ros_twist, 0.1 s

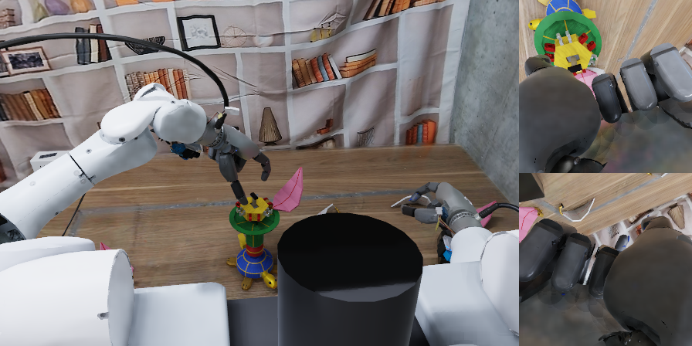R 478 -329 201, 62 43 -65, -61 79 -6, 24, tips -32 -155 226, -28 -187 227, -7 -148 128, 12 -151 122, 32 -151 116. L 506 24 251, -6 -2 -100, 87 -49 -5, 81, tips -53 125 234, -55 218 232, -12 147 136, 10 150 133, 29 151 125. Camera -204 71 813, 80 -8 -59, -10 -99 0

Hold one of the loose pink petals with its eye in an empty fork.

right_twist: {linear: {x: 0.015, y: -0.060, z: -0.013}, angular: {x: 0.03, y: 0.01, z: -0.12}}
right_gripper: {position: 0.024}
right_thumb: {thumb_x: 0.000, thumb_y: 0.000, thumb_z: 0.000}
right_index: {index_x: 0.000, index_y: 0.000, index_z: 0.000}
right_middle: {middle_x: 0.000, middle_y: 0.000, middle_z: 0.000}
right_ring: {ring_x: 0.000, ring_y: 0.000, ring_z: 0.000}
right_little: {little_x: 0.000, little_y: 0.000, little_z: 0.000}
left_twist: {linear: {x: 0.000, y: 0.000, z: 0.000}, angular: {x: 0.00, y: 0.00, z: 0.00}}
left_gripper: {position: 0.083}
left_thumb: {thumb_x: 0.000, thumb_y: 0.000, thumb_z: 0.000}
left_index: {index_x: 0.000, index_y: 0.000, index_z: 0.000}
left_middle: {middle_x: 0.000, middle_y: 0.000, middle_z: 0.000}
left_ring: {ring_x: 0.000, ring_y: 0.000, ring_z: 0.000}
left_little: {little_x: 0.000, little_y: 0.000, little_z: 0.000}
